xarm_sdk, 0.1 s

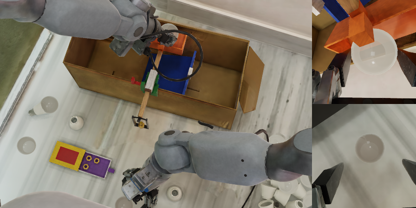R 151 74 79, -41 28 -87, 56 83 0, 83. L 623 109 239, 44 -24 -87, 47 88 -1, 59. Camera 110 -14 1211, 29 9 -95, 30 -95 0
right.set_servo_cartesian([150.7, 74.1, 79.4, 179.7, -30.0, 146.3])
right.set_gripper_position(699)
left.set_servo_cartesian([622.9, 108.8, 238.6, -179.4, 30.1, 152.1])
left.set_gripper_position(493)

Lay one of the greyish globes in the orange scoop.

right.set_servo_cartesian([150.9, 74.1, 79.4, 179.7, -30.1, 146.2])
right.set_gripper_position(705)
left.set_servo_cartesian([623.9, 109.5, 238.8, -179.3, 30.1, 152.2])
left.set_gripper_position(636)
